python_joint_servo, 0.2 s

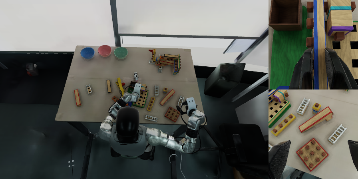R joints 31 -78 -71 -8 45 62 65, 219 -346 226, 72 26 -64, 34 -94 0, 82. L joints -66 3 -29 26 -76 57 63, 382 -44 67, 65 -15 -75, -22 -98 0, 16. Camera -180 -18 1139, 48 0 -88, 4 -100 2
right.servo_j([0.548, -1.353, -1.245, -0.134, 0.784, 1.087, 1.136])
right.gripper.move(0.082)
left.servo_j([-1.152, 0.050, -0.508, 0.449, -1.333, 0.988, 1.101])
left.gripper.move(0.016)

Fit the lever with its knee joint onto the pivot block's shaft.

left.servo_j([-1.151, 0.047, -0.510, 0.447, -1.331, 0.987, 1.091])
left.gripper.move(0.000)
